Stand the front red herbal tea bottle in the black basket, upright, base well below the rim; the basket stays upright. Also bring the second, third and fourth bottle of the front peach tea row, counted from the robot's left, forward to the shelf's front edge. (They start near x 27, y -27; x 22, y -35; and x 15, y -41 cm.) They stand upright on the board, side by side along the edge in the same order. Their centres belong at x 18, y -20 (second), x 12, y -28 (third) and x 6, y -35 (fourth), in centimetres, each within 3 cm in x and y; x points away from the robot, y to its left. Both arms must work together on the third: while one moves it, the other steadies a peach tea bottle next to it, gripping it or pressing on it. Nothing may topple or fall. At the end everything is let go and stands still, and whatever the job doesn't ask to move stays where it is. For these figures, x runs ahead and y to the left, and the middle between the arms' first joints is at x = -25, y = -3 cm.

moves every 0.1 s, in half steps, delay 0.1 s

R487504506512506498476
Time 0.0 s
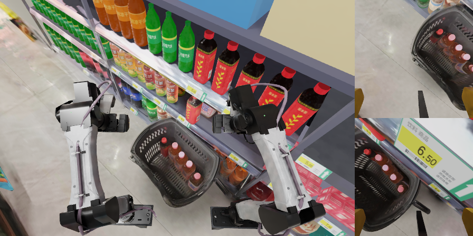C556 R551654346503590544600497499094 L438653347500589545600500499094

R476506510522512497476
R455514523540522495489
R446514533552536493500
R439534544557544487500
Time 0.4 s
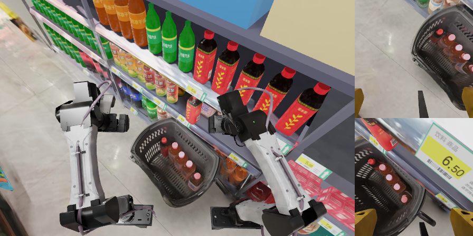C556 R545657349503585553600497499071 L438653347500589545600500499094

R443554555555552482500
R448550560558556478500
R452540558564558478500
R451510561574556482500
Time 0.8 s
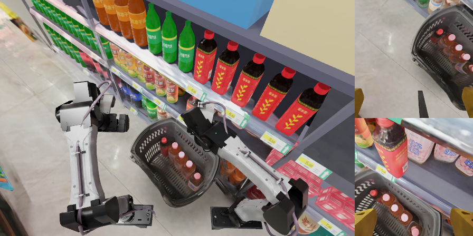C556 R526668359518564574598493482071 L438653347500589545600500499094

R448486566579556484500
R452488565575552477500
R451488563570548470500
R470490542555540469500
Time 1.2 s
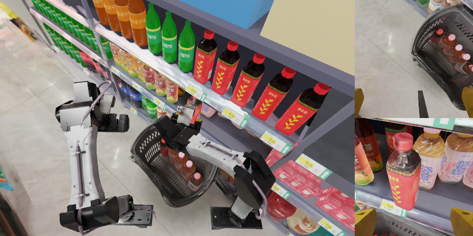C556 R515674370537538585592495462071 L438653347500589545600500499094

R490498520537532465500
R506490511524526471500
R518494504509524470500
R520506502501520470500
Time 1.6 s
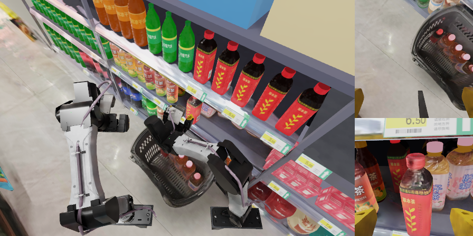C556 R508675379552510585585503447071 L438653347500589545600500499094

R515508506501516477500
R513504506497512478500
R515506508492512475500
R517502520493508479500
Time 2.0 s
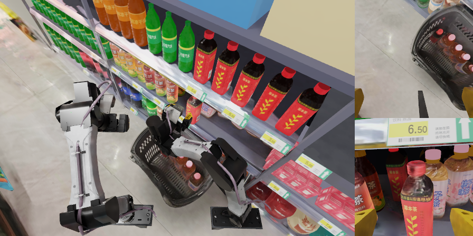C556 R507673381556503583583505444071 L438653347500589545600500499094

R521498531494506483500
R529504537489506479500
R532506538488504483500
R517502526492500490500
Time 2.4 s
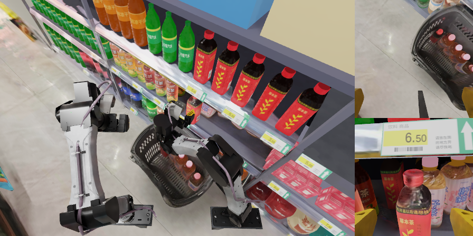C556 R511672385560501580580501440071 L438653347500589545600500499094

R505498515
R497494509
R496496508
R496496506
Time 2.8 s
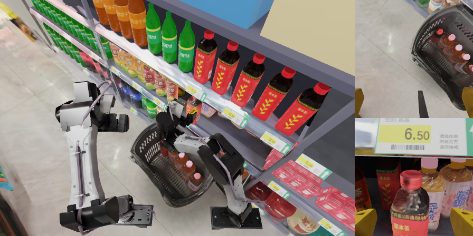C556 R513673387560501580580497440071 L438653347500589545600500499094

R497494505
R497494505
R497496505
R497496505
R497494505
R497494505
R497494505
R497496505
R503492516
R510488528501500504500
R522490546499502504500
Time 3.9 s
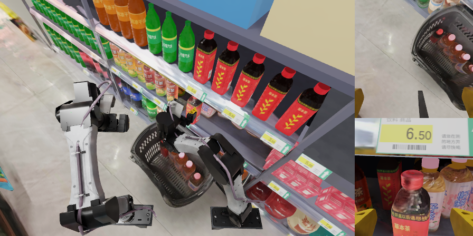C556 R513673387559501580580497441071 L438653347500589545600500499094

R529492556503502508500
R529494556506502511500
R527500554505500509500
R521498550507498508500
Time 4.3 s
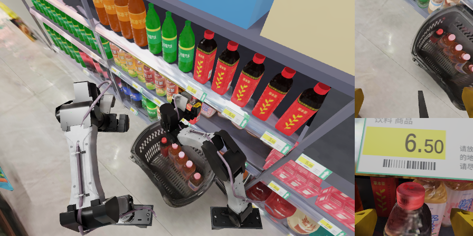C556 R519672395562503579579494439071 L438653347500589545600500499094

R520494546507496508500
R514492535506496506500
R510492528506498506500
R502494518506498504460
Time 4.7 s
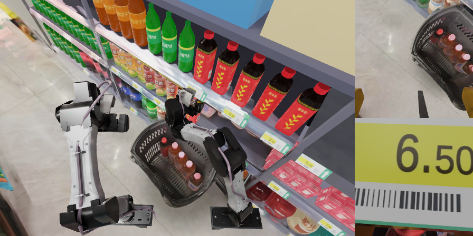C556 R523673401561503579579495439071 L438653347500589545600500499094

R498496513506498504460
R497496509503498503460
R497496509503500503466
R497496509503500503467
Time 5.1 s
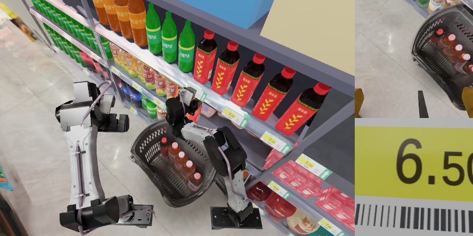C556 R524673402561503579579497439033 L438653347500589545600500499094

R497496509503500503468
R499496509503500503468
R493454492506500506490
R487414475509500509490
R463422445511492507490
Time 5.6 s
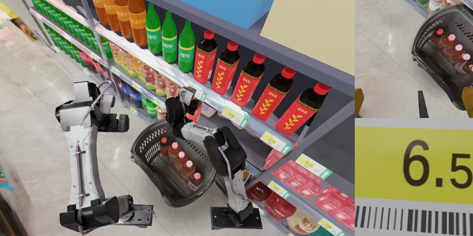C556 R523672402561504579579495440033 L438653347500589545600500499094

R439432417513482506490
R409448404515466508490
R392460410515452508490
R392504437509444503490
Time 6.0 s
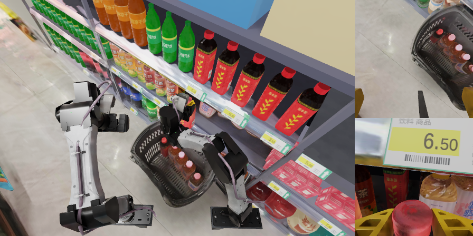C556 R514672394553503585585494448033 L438653347500589545600500499094

R396538461503440501490
R403536475504438505490
R403534482506436511490
R396534480506434511490
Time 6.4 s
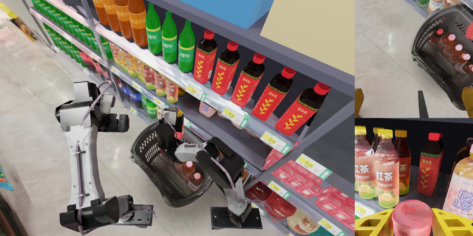C556 R498684385522505597597491478033 L438653347500589545600500499094

R391530477506432511490
R391532475506432513490
R390532474506430513490
R394532485508432516490
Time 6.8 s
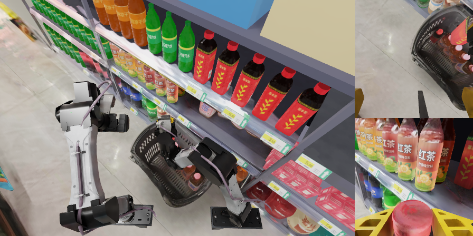C556 R486695382494507600599492507033 L438653347500589545600500499094

R394528493510434518490
R405550494510436518490
R411566494508440516490
R430578500508450516490
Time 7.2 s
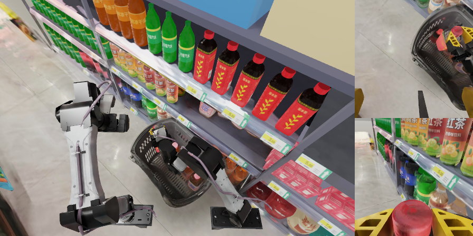C556 R472712379462510592592494539033 L438653347500589545600500499094

R446582503508458516490
R455580504508464516490
R459580510508468516490
R461580511508472516490
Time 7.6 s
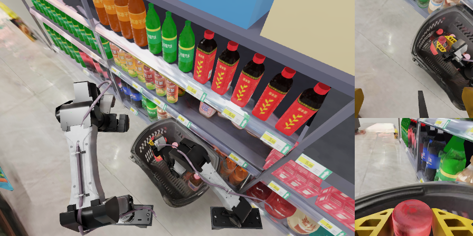C556 R467743376441516579580496560033 L438653347500589545600500499094

R464580512507476515490
R468574513509484514490
R472568516510490516490
R473550520512494517490
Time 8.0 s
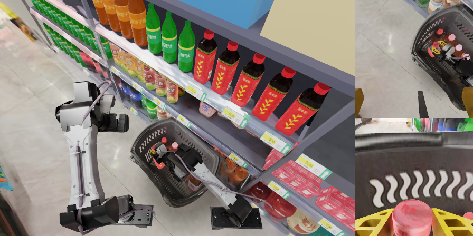C556 R466769375434521572573498568033 L438653347500589545600500499094

R474538523515498518490
R475512527515500520490
R475498527515500520490
R475488527515500518490
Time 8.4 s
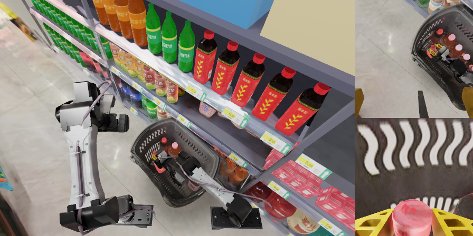C556 R466786374433520571572498569033 L438653347500589545600500499094

R475484527515500518490
R484498520511500515490
R491510511508500512490
R496510508504500507490
